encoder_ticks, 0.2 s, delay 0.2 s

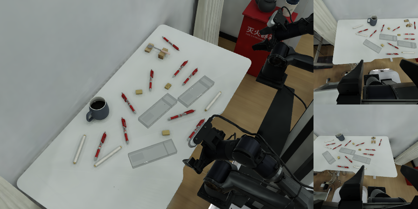R joints 3 1 -26 1 70 1, 93 -297 354, 75 7 -66, 7 -100 -3, 100. L joints -2 11 -32 -2 74 1, 94 296 356, 64 -9 -77, -10 -99 4, 100. Camera -26 742 1232, 30 -50 -82, -86 -51 0
2079,2057,1754,2062,2842,2056,100,2025,2171,1684,2030,2885,2055,100

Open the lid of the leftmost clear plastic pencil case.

2079,2057,1754,2062,2842,2056,100,2015,2470,1582,1993,2829,1930,95
